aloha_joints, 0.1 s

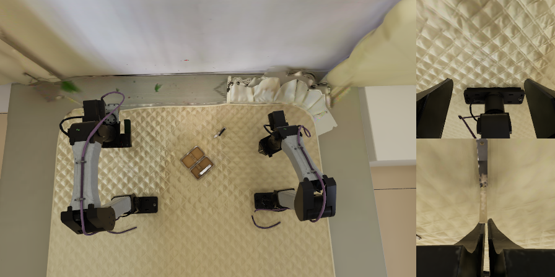R joints 6 86 50 -55 -1 71, 216 -249 55, -1 1 -100, -91 -42 1, 3. L joints 4 83 78 -75 1 5, 242 329 185, 18 0 -98, -1 -100 0, 86. Camera 70 -11 1111, 19 -1 -98, -3 -100 0
[0.076, 1.441, 1.363, -1.316, 0.012, 0.082, 0.99, 0.108, 1.495, 0.878, -0.964, -0.012, 1.247, 0.04]

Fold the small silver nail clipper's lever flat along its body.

[0.076, 1.441, 1.363, -1.316, 0.012, 0.082, 1.00, 0.024, 1.569, 0.900, -0.911, -0.004, 1.137, 0.04]
